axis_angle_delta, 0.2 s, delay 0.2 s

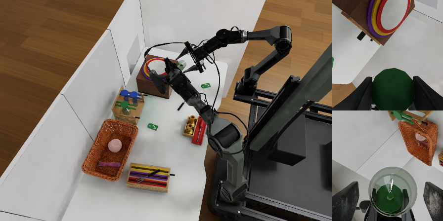R 351 -157 314, 70 63 -34, -64 35 -69, 67. L 373 -90 329, 28 -73 -62, 63 -34 69, 43. Camera 206 568 1107, 15 -50 -85, -96 -29 0

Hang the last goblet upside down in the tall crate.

right position: -0.8 -0.9 0.4; rotation: -0.62 -0.27 -0.74 0.3; gripper: 6.7
left position: 0.0 0.0 0.0; gripper: 0.0
